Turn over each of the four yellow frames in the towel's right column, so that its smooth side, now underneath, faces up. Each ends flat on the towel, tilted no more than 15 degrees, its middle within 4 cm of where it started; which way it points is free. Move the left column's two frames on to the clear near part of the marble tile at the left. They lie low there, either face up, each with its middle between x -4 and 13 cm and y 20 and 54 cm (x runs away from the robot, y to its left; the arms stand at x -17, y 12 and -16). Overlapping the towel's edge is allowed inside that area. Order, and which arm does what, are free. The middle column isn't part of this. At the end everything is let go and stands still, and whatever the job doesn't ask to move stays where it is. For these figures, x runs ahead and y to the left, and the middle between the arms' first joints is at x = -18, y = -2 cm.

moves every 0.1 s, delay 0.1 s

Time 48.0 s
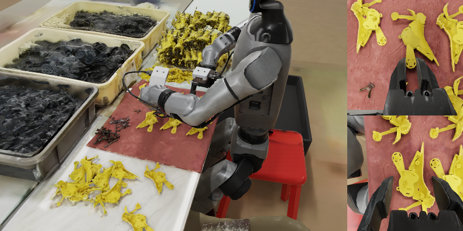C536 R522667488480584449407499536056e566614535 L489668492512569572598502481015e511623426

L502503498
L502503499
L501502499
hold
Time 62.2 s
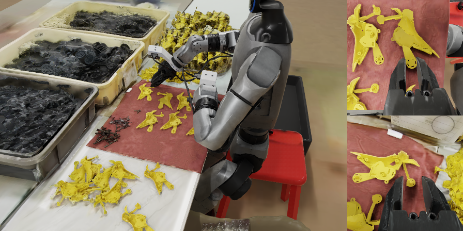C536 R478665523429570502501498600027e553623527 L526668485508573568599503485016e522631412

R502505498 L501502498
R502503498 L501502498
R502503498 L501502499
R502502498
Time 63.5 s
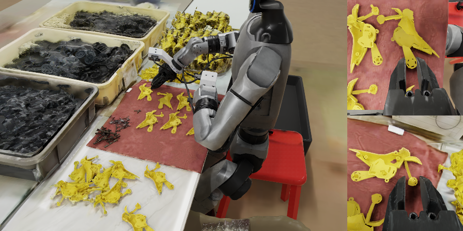C536 R478667523429570501501499600019e553623527 L526669485509573567599502484016e522631412

R501502500500500499493
R502502501500501499495
R502502501501501499487 L500500499500500500515
R502502500500500499488 L500500499500500500515
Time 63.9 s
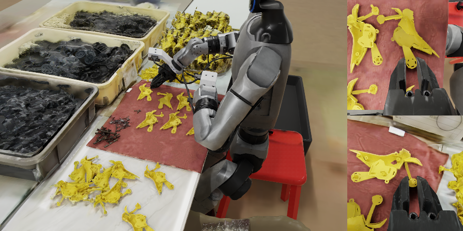C536 R477667522428570501500500600012e553623527 L526669485509573567599502484017e522631412

R502502501500500499489 L500499500500500500512
R502502501500500499489
R502502501501500499489
R501502501
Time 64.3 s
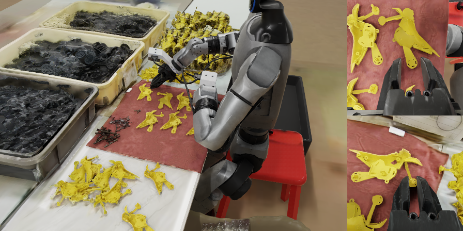C536 R477667522428570501501499600012e553623526 L526669485509573567599502484029e522631412

R501502501
R501499501 L500496499
R501496500 L500492498
R501493500499500502490 L500489499502500497500
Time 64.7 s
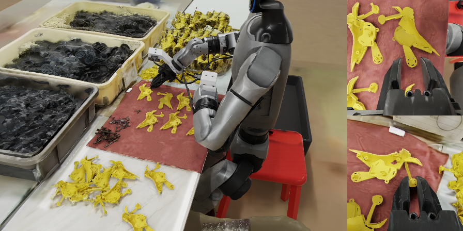C536 R478667522429570501500499600012e553623527 L526669484509574567599502484029e522631412

R500491500498500505490 L499487500503500495500
R498491500498500505490 L499491500503500496500
R495491500499500504490 L500493502503500498500
R494491500499500504490 L501496503
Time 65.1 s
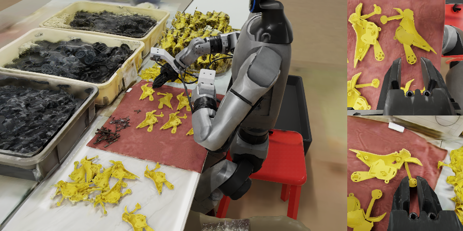C536 R479667523428570501500499600012e555623527 L526666483511573567599499485029e521630411

R494492500499500504490 L501497503
R494492500499500504490 L501498502
R494492500499500504490 L501498502
R496493500 L501498502
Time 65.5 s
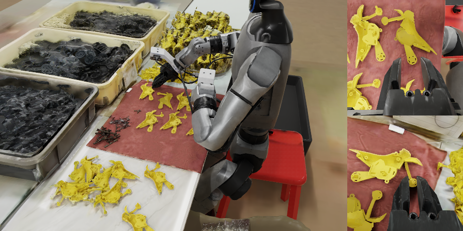C536 R479666523428569501500499600012e555623527 L526666483511572568599499485029e521630411

R497495500
R498497499
hold
hold
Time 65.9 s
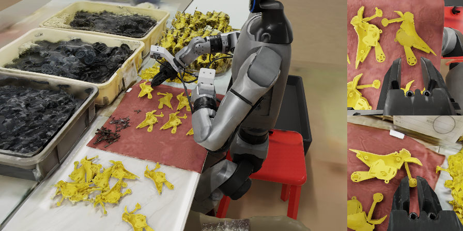C536 R478665523426567500500500600012e555623527 L526665484512572569599498485029e521630411

hold
R499497500499500502490 L500497500500500497500
R499494500499499505490 L500494500501500495500
R500487499497498511490 L497486500503499489500
R502482500496498516490 L494480500504498485500
R501474500496497520490 L489473500506498481500
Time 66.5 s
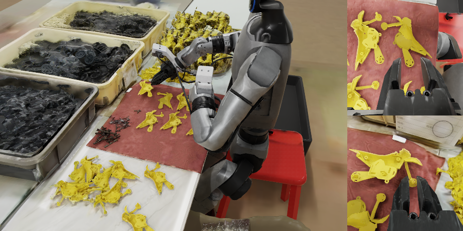C536 R478663522421561497499504600012e558624528 L526662484518569571598490485029e521630411

R500468499496497522490 L486469501506498480500
R501466499496496522490 L483468501507497479500
R502467499495497522490 L482468501507497479500
R503468499495497522490 L482469501506497479500
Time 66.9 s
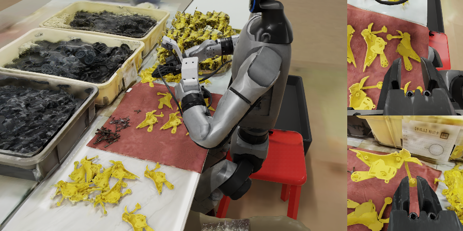C536 R479653522409540491494510599012e565625527 L522652485532557576593468485029e518627410

R504468499495497522490 L480469502506497479500
R505469498495497522490 L480469502506497478500
R506470498495497522490 L480469502506497478500
R506471498495497521490 L480469502507497478500
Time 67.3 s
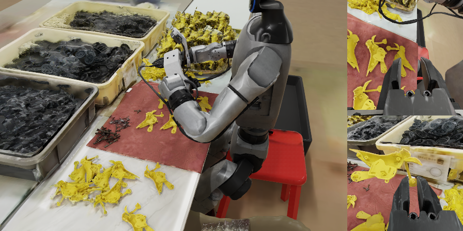C536 R480641521402513485487515598012e570626525 L517641485542542581583446485029e515624412

R507472499496497521490 L480468502507497478500
R508473499495497520490 L479468503507497478500
R509474498495497520490 L479467504507497478500
R509474498494497520490e497511485 L480468504507497478500
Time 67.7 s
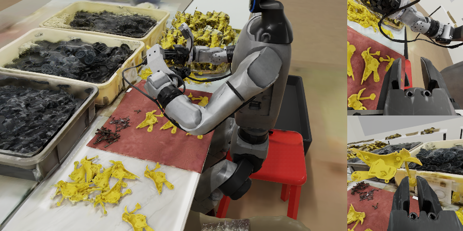C536 R482630520403486481479516596012e570629522 L510631487548523585567428482029e511621415

R509474498494497520490e495511484 L480467504507497478500
R509473499494497520490 L480467505507498478500
R509473499494497520490 L480466506507498478500
R509474498494497520490 L481467508507498478500
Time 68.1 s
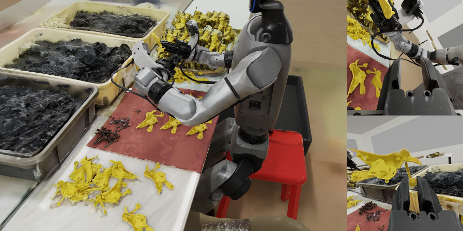C536 R485620520410460480471517594012e568633517 L504620489549504587547415478029e508618420

R509474497494497520490 L482467510507497478500
R509477497494497519490 L486470513507497479500
R508480497494497519490 L490473514507497480500
R506487497495497514490 L495480511505498485500
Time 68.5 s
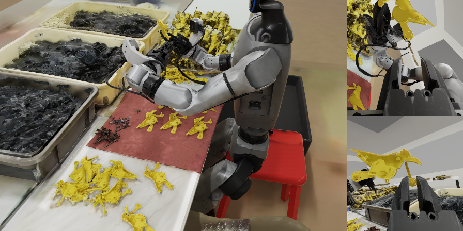C536 R488610520424437481464515592012e563634514 L499610493544485588525407472029e506615426

R504493497496498509490 L498485508504499490500
R502498497498498504490 L500490504503500495500
R500501496 L500494502
R499502495 L500496500
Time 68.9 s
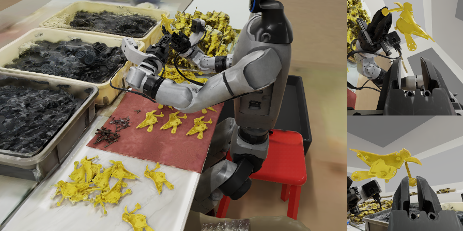C536 R490606520433428482461514591012e560635512 L498607496541477588515406469029e507616430

R499502495 L500496500
R499502495 L501496500
R499502495 L501496500
R499502495 L500497500
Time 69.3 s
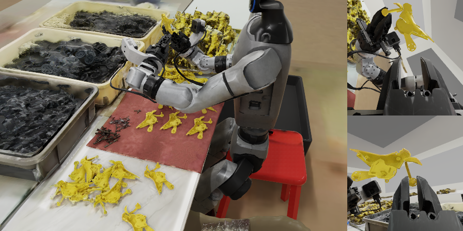C536 R490606520433428482461514591012e560635512 L498606496541476588514406468029e507616430

R499502496 L500498501
R499501498
hold
hold
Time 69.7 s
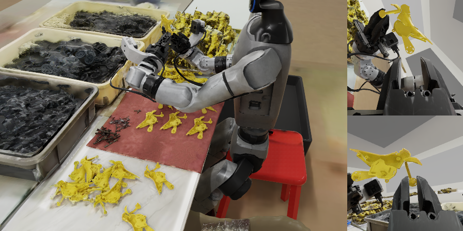C536 R490607519433428482460515591012e560635511 L498606496541476588514406468029e506616430

hold
L502498507
L504497512
L503496510
L502495508
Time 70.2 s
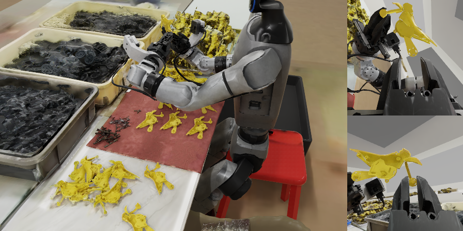C536 R490607519433428482460515590012e560635511 L500606499542477588514406469029e507616432

L502495507
L502495508
L503495507
L502495507
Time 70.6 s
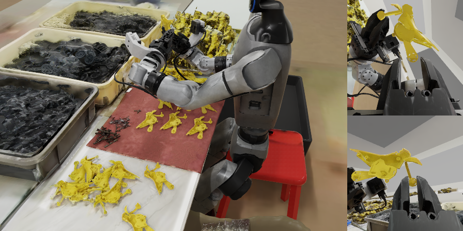C536 R490607519433428482460515590012e560635511 L501605502542477588514406469029e507616433

L502495507
L502497505
L501497503
L500497501
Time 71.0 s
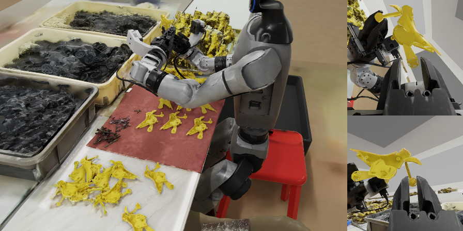C536 R490607519433428482460515590012e560635511 L502604504541477588515406469029e507616435

L500498500501500500471
L500498500501500500471
L500498500500500500484
L500499500500500500486
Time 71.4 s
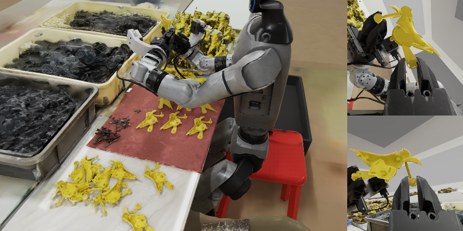C536 R490607519433428482460515590012e560635511 L502604504541477588514406468015e508616435

L500499500500500500486
L500499500500500500486
hold
hold
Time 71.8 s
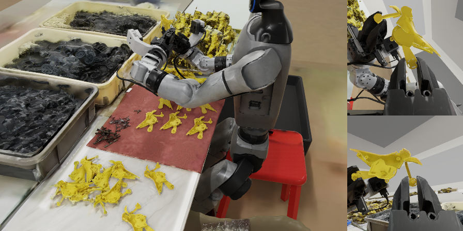C536 R490607519433428482460515590012e560635511 L502604504541477588514406469015e507616435

hold
hold
R501501500500500500520
R502502500500500500520
R506506501500500500515
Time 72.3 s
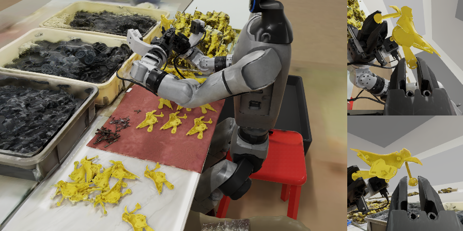C536 R490607519433428482460514590022e560635511 L502604504541477588514406469015e507616435

R510511503
R509511505500501497500 L499501497499500502490
R507509505501502495500 L498502495498499504490
R509511504505501489500 L494507490494499510490
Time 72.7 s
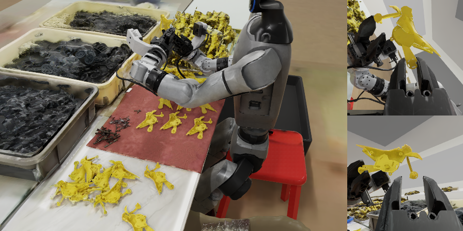C536 R492610519432430481460514590031e563635512 L501604504541477588515406469015e507615435

R511515503507500484500 L492512486490499515490
R514520500509499481500 L489522485487498518490
R514521500508499481500 L488527486487499518490
R515523500509500480500 L487531490486498519490
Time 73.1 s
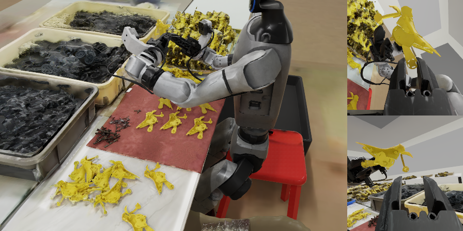C536 R497616521420446475462514592031e573633515 L498607499542494591532408479015e505612431

R515524500509500480500 L485534493486498520490
R515525498509500480500 L486535496486498519490
R515525498509500480500 L485535498486498520490
R514525497510500480500 L484536500487497519490
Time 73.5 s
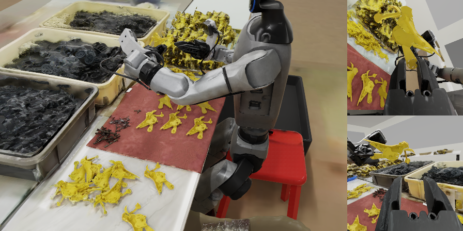C536 R502624520410470469464512593031e583627519 L494618497539517590553416493015e504609429

R514526496510501480500 L483536500487496520490
R513526495510501480500 L484535501487496520490
R513527494510501479500 L485534503486497521490
R512527494510501479495e514486502 L487535504486497520490
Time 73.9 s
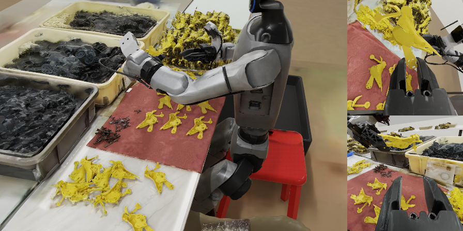C536 R507633517406497467466509594031e590621521 L489630498530538588571430506015e504608430

R512528493510501479495e512487501 L486535504486497520490
R510527493510501480500 L486533504487497520490
R510527493511501479500 L486535503487497520490
R510528491510501479500 L487535503487497520490
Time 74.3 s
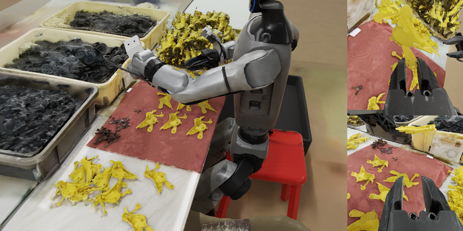C536 R510642514409524467467506594026e594616523 L485641500517556581585450517015e504610433

R510529490510501478500 L488535503486497521490
R509528491510502480500 L488533503487497520490
R509526492509502482500 L489529501489497517490
R507521494507501485500 L490524500491497514490
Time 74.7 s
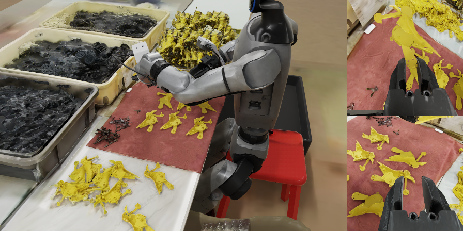C536 R512652509418549471469503595026e593613526 L482652503501569572593473524015e506612436

R506514498505501490500 L492517497493498509490
R505512500504501491500 L493515497494498508490
R504511500503502491500 L494514497494498508490
R504511500503502491500 L494514497494498508490
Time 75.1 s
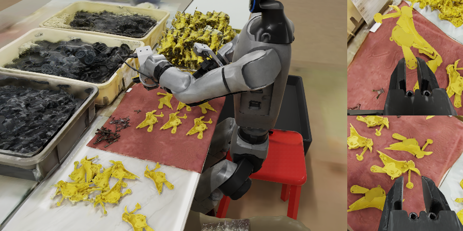C536 R513656507424560474468500595026e590614528 L480657503492574567595486527015e507614438

R505511500503502491500 L495513497494498508490
R505510500503501492500 L495513497494498508490
R504507501502501494500 L496510497496499505490
R504507502503501494500 L497509497496499505490
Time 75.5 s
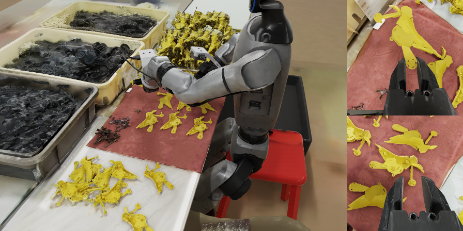C536 R514659506429567477468500595026e587615529 L480660503485576563595494529015e508615439

R503508502503501494500 L497510497495499506490
R503506502502501495500 L496510496496499505490
R503505503501502497500 L498507496497500503490
R502502503 L498505496
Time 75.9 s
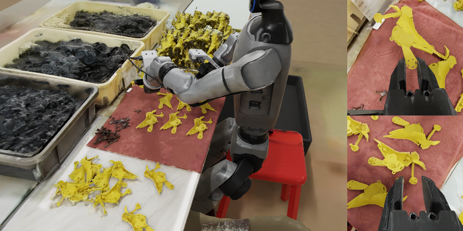C536 R514661506433571478468499595026e585615530 L480662504482577561596499529015e509615440

R501501503 L498504496
R501501502 L498504496
R501501502 L498504496
R501501502 L498503497
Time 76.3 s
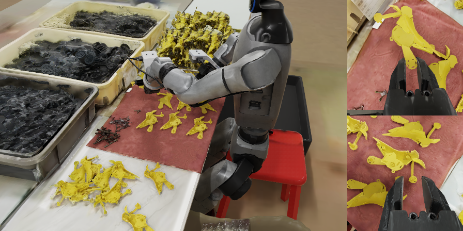C536 R514661506433572479469499595026e585615529 L479662504481577561596500529015e509616440

L499502498
L499502499
hold
hold
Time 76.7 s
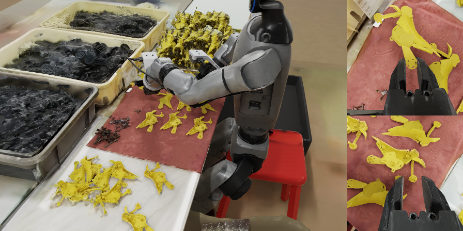C536 R515662507434572479469499595026e585615529 L479663503480578560596501530015e509616440

hold
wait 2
R496502500 L498501498500498500490
R493504500 L497503495500496500490
R495506500 L497506494500494500490
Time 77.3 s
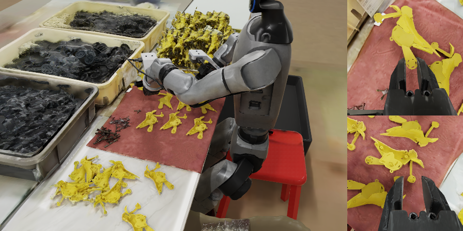C536 R514662507433571480470499595026e585616529 L479663502479578559595502531015e509616440

R499508499 L497506495501494500490
R500506500 L498504497501496500490
R499505499 L499503500
R499506499 L500504502
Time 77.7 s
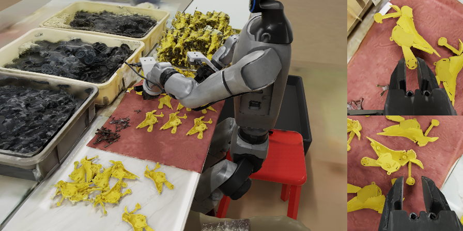C536 R513664507433572480471499596026e584617529 L477666500476578558593502536015e510618439

R499507498 L500507501
R500505499 L500507500
R500504499 L501506500
R499504499 L501506500
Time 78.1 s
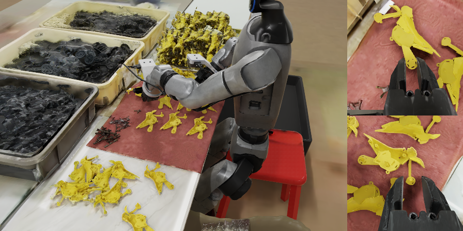C536 R513666507433572480471499596026e584618528 L477668500475578558593502538015e510619439

R500504498 L501504501
R500502498 L501502501
L501501501
L501501501
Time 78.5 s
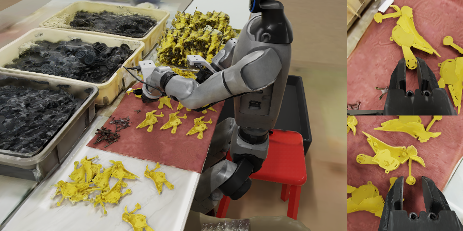C536 R513667507433572480471499596026e584618528 L477669500475578558593502538015e511619439

hold
hold
hold
hold
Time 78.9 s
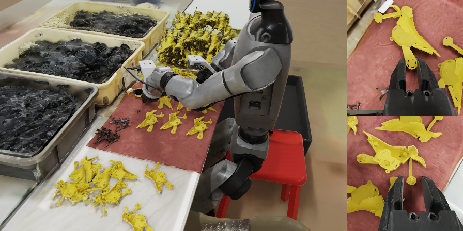C536 R513667507433572480470499596026e584618528 L477669500475577558593502537015e511619439

hold
hold
R499500500500499500494
R499501500500500500494
R499502500500500500493
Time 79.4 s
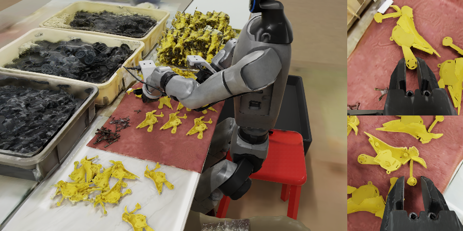C536 R513667507433572479470499595023e583618528 L477669500475577558593502537015e511619439

R500503499
R500502499500500500494
R501502500500500499496
R501502501501500499494
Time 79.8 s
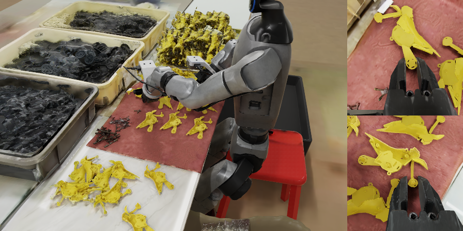C536 R512667506433571479469499595015e583619528 L477669500475577558593502537015e511619439

R501502501
R501502501500500499488 L501500499500500500516
R501502500500500499489 L501500500500500500516
R501502501500500499490 L501500500500500500512
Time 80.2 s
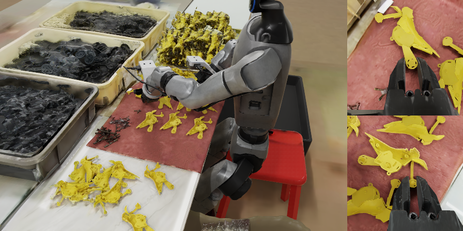C536 R512667506433571479469499595011e583619528 L477669500475577558593502537023e511619439

R502502501500501499490
R502502501500500499490
R501502500
R501502500
R501498501 L500496499
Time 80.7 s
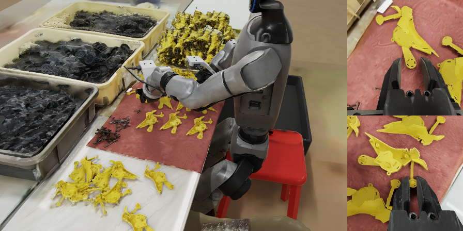C536 R512667506433571479469499595011e583619528 L477669500475577558593502537029e511619439

R502495500 L501492498
R501492500 L502488499
R500490500 L500484500
R498491500 L499487502
